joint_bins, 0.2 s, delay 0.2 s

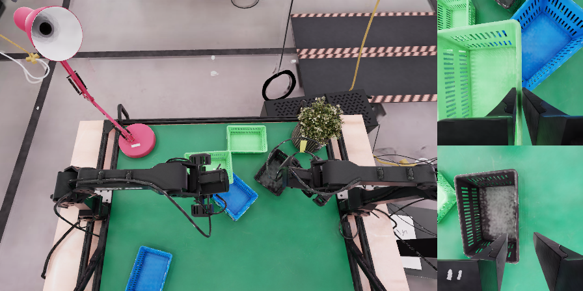R joints -7 72 53 -64 15 124, 74 -247 112, 27 9 -96, -64 -73 -25, 28. L joints 2 106 98 -64 -14 5, 52 51 181, 25 -28 -93, -97 -4 -25, 5. Camera -145 17 967, 38 0 -92, -2 -100 -1

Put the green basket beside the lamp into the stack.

128 128 128 128 128 128 92 128 128 128 133 138 154 0
